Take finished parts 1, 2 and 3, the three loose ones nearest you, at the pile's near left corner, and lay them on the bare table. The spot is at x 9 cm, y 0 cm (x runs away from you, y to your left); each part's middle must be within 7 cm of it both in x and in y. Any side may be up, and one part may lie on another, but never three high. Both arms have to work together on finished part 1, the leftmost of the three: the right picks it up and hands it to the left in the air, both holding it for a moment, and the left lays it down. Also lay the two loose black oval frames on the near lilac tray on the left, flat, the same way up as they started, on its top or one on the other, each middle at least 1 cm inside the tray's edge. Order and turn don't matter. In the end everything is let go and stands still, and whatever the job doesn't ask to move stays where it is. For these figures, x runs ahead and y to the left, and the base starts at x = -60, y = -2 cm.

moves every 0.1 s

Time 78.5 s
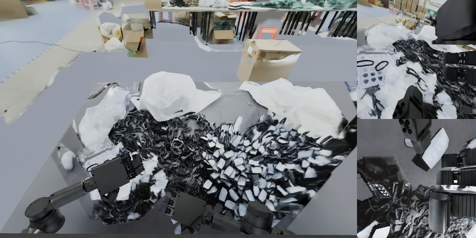C544 R498690308491599514565516426026e602629250 L446659340478583552563471572058e395628231 E500545

R463508503501493494500e479491545
R474508504502493493500e481489539
R483509505502494492500e484489532
R490508506503496493500e488490524
R495505504502498496500e493494514
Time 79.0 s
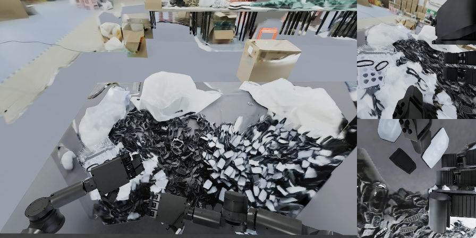C544 R488694309501598517574511433026e594624267 L446659340478583552563471572058e395628231 E500545

R499502501e498498505
hold
hold
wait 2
R499506501
R499512502499501500500
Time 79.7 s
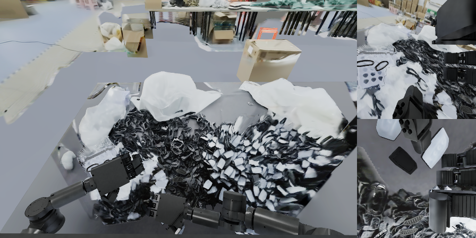C545 R490699309503599517573510433026e594626266 L448662339479583552563471572058e397631231 E500545

R499507501
R499505500
R500508500
R500507500
R499503500
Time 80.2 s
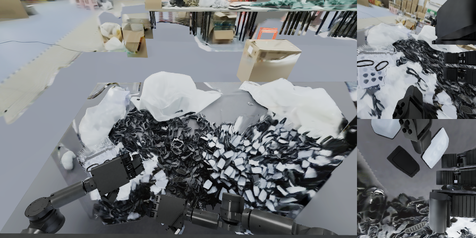C545 R490703309503599516573509432026e590626266 L448662339479583552563471572058e397631231 E500545

R499500500500500500521
R500498500500500500521
R500492500500500500511
R501488500500500500505
R501491500
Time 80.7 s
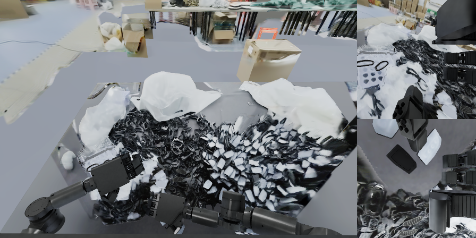C545 R489699309502598517573510432043e593626266 L448662339479583552563471572058e397631231 E500545

R501492500500500500516
R500488500500500500516
R500486500500500500507
R501487500
R501487500
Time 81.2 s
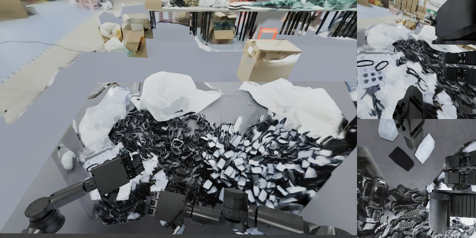C544 R487690310502599517573510433057e596623269 L446659340478583552563471572058e395628231 E500545

R501486500
R500486500
R500490500
R501496500
hold
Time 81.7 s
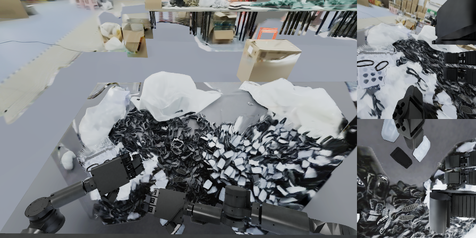C544 R487685310502599517573510433057e600622272 L446659340478583552563471572058e395628231 E500545

hold
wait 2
R517496517503501500500e514498505
R555482552510504500500e544491512
R583465576515505500500e566482516
R570465562513504500500e554481513
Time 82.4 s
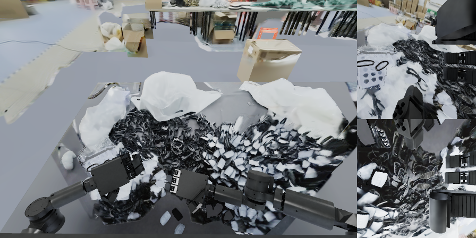C545 R512678331503595531569520431057e617622273 L448662339479583552563471572058e397631231 E500545

R532482528507502499500e524490505
R506497504
hold
hold
hold
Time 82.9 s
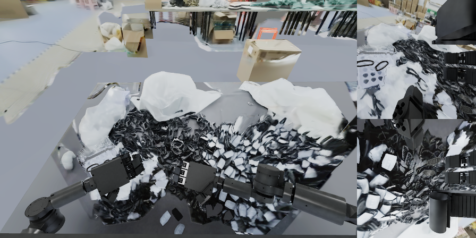C544 R515673336503594534569522431057e621617277 L446659340478583552563471572058e395628231 E500545

hold
hold
hold
hold
hold
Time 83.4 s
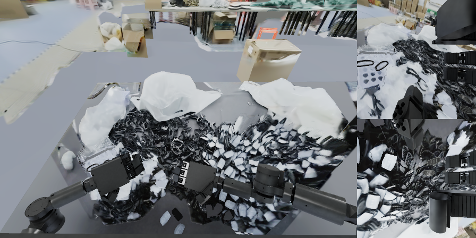C544 R515673336503594534569522431057e621617277 L446659340478583552563471572058e395628231 E500545

hold
hold
hold
hold
hold
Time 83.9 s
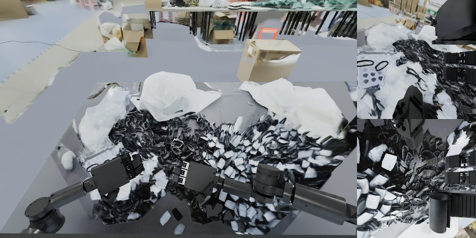C544 R515673336503594534569522431057e621617277 L446659340478583552563471572058e395628231 E500545

done
